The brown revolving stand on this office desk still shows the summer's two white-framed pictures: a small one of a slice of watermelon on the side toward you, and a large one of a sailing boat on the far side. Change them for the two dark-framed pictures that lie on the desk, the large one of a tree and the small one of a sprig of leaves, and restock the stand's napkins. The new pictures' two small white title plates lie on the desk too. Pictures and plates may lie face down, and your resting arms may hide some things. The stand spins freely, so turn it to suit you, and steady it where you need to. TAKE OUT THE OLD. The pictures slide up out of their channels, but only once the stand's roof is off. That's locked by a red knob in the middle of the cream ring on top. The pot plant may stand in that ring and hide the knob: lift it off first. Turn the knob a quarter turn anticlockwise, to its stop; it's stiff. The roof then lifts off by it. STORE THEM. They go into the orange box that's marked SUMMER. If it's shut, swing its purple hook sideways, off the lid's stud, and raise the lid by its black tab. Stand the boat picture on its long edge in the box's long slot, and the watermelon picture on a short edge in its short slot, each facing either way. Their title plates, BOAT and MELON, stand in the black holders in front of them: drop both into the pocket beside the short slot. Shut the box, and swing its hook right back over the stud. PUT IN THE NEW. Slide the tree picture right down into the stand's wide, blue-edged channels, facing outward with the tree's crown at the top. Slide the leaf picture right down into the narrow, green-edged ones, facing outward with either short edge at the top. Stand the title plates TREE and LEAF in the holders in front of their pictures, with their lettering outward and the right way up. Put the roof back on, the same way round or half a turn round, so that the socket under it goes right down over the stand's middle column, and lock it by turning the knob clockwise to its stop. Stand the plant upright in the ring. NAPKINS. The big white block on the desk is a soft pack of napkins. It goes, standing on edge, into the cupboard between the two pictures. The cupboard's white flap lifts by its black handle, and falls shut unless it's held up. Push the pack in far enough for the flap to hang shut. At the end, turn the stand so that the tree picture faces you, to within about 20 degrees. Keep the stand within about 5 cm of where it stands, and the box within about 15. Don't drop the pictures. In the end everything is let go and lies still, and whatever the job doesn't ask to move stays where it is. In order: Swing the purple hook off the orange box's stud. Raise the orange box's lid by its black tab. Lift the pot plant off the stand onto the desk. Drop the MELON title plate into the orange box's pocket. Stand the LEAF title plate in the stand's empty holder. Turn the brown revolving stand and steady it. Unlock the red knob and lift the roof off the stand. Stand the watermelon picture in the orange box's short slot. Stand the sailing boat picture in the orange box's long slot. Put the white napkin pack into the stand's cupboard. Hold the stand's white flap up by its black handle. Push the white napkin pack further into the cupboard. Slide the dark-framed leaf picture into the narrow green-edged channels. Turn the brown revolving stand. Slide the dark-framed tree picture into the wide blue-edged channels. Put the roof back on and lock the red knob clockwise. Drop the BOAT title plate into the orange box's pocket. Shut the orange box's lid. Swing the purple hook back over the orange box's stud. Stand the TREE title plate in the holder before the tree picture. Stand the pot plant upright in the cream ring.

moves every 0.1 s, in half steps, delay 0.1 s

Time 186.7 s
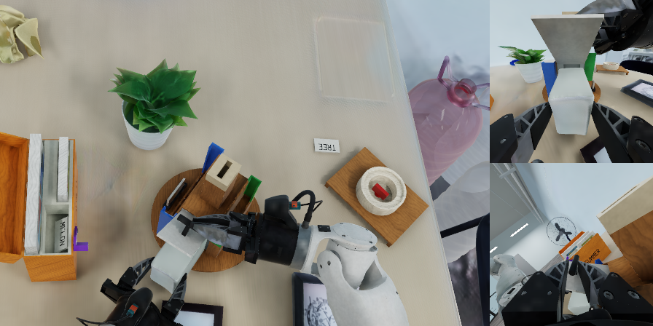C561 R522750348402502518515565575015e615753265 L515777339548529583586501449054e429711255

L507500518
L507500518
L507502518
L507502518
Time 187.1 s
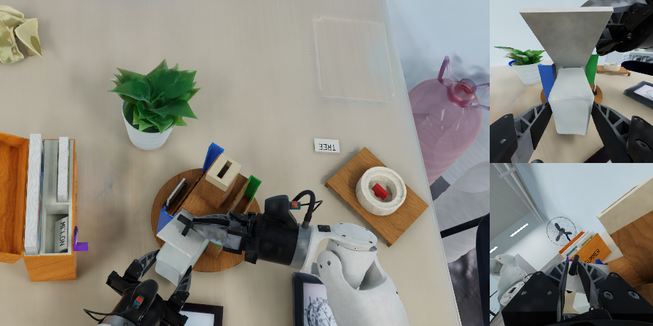C561 R522750348402502518515565575015e615753265 L517777343548529583586500449054e430713257

L506502514
L506502511
L506502511
L504502513
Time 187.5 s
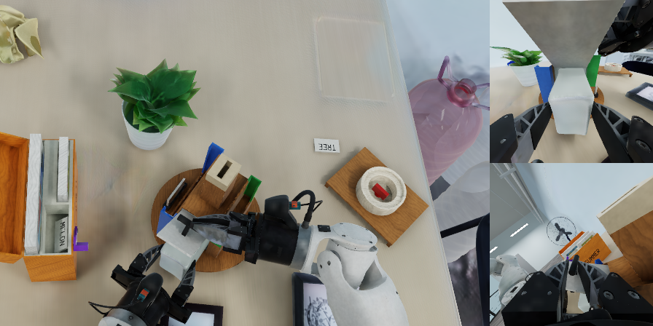C561 R522750348402502518515565575015e615753265 L519777345548529583586501449054e431715258

L503502511
L503502511
L503502508
L503502508
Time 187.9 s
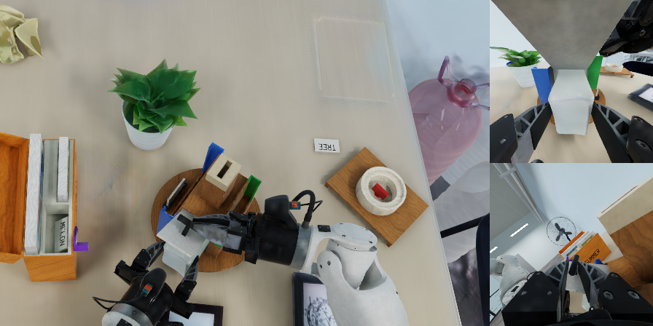C561 R522750348402502518515565575015e615753265 L520777347548529583586501449054e432716260

L503502508
L503502508
L503502508
L502502510
